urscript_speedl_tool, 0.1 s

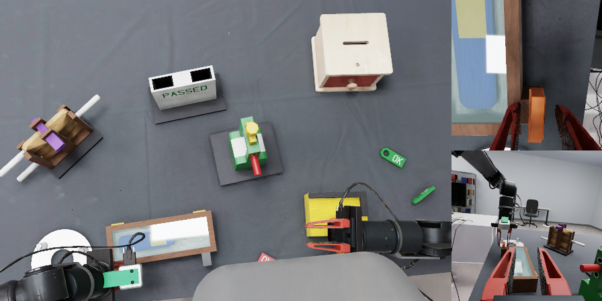R 158 711 5, -99 -14 0, 2 -11 99, 27. L -221 852 -72, 24 97 3, 12 0 -99, 28. Camera 921, 0 98 22, 100 0 0

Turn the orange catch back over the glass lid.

speedl(in_tool([0.000, 0.000, 0.000, 0.00, 0.00, 0.00]), a=5) # right
rq_move(185) # right
speedl(in_tool([0.000, 0.000, 0.000, -0.02, 0.00, 0.03]), a=5) # left
rq_move(198) # left
